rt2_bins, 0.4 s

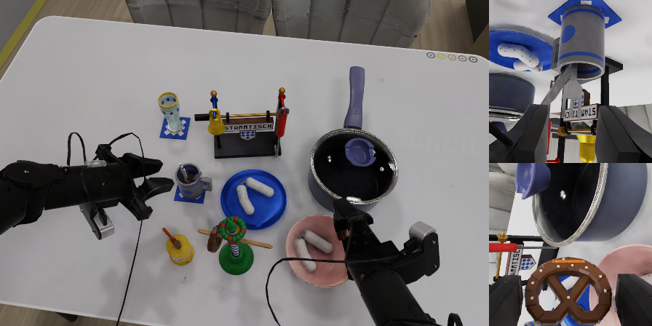R 341 -170 139, 82 24 -53, -43 -36 -83, 62. L 389 154 130, 53 -55 -64, 71 71 -2, 30. Camera 116 -37 698, 49 7 -87, 14 -99 0

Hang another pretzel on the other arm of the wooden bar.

0 98 156 125 177 159 119 189 128 128 128 128 128 128 160
